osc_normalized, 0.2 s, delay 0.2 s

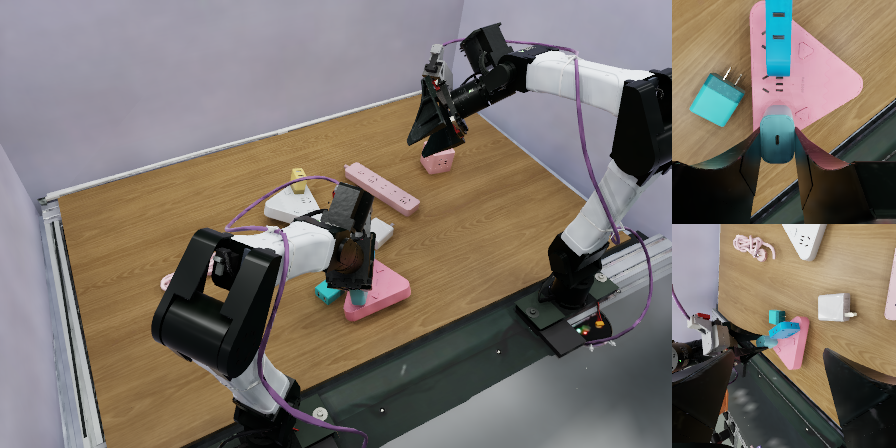R 315 -151 230, 37 75 -54, 22 -64 -74, 82. L 174 56 75, 35 -47 -81, -62 -76 18, 27. Camera -342 371 837, 62 -33 -71, -46 -89 1

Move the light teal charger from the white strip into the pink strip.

[0.000, 0.000, 0.000, 0.000, 0.000, 0.000, -1.00, -0.062, 0.061, -0.088, 0.072, 0.055, -0.016, 0.64]
